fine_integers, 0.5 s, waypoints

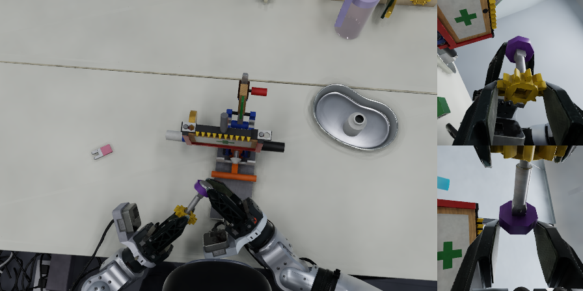R 224 21 169, 52 70 49, -61 -10 79, 31. L 181 60 141, 57 -71 42, -48 13 87, 40. Camera 68 2 925, 29 1 -96, 5 -100 0
22393,2098,16917,1270,12470,18287,3146,18110,6010,14132,11607,2279,8635,3957

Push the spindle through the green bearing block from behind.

22395,2105,16970,1257,12517,18349,0,18466,5789,14447,11673,2303,8661,0
